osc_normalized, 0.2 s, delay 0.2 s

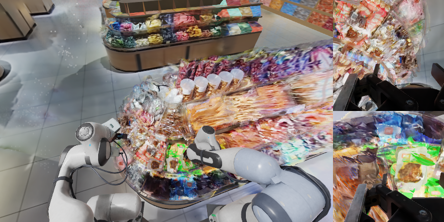R 335 -114 201, -6 13 -99, -17 98 14, 88. L 344 367 443, 45 -1 -89, -3 100 -3, 88. Camera -94 57 1214, 65 2 -76, 4 -100 0

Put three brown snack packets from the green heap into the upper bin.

[-0.004, 0.009, -0.057, 0.000, 0.000, 0.000, -0.99, 0.000, 0.000, 0.000, 0.000, 0.000, 0.000, -1.00]
